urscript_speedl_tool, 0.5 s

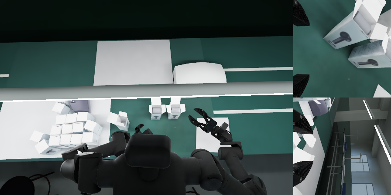R 297 1062 307, -75 0 66, 66 4 75, 55. L 5 1227 219, 39 75 53, 64 19 -75, 93. Camera 1362, 0 93 36, 100 0 0

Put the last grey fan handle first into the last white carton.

speedl(in_tool([0.000, 0.000, 0.000, 0.00, 0.00, 0.00]), a=5) # right
rq_move(122) # right
speedl(in_tool([-0.165, 0.041, -0.076, -0.69, -0.70, 1.00]), a=5) # left
rq_move(29) # left
